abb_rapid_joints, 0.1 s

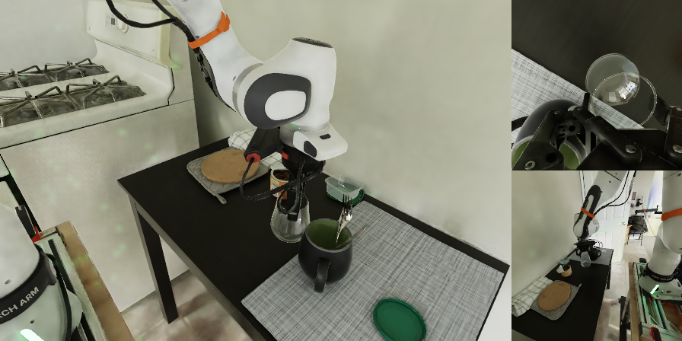R joints -7 15 -5 -135 2 150 40, 501 -112 91, -1 0 -100, 82 57 -1, 75. Camera 99 -438 520, 55 63 -54, 75 -66 1
MoveAbsJ [-7.2,14.9,-5.4,-134.7,1.8,150.0,40.0], vmax, fine, tool0;
g_MoveTo 75.2;

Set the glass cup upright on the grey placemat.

MoveAbsJ [-6.3,12.0,-5.7,-128.2,0.9,140.9,41.6], vmax, fine, tool0;
g_MoveTo 35.5;
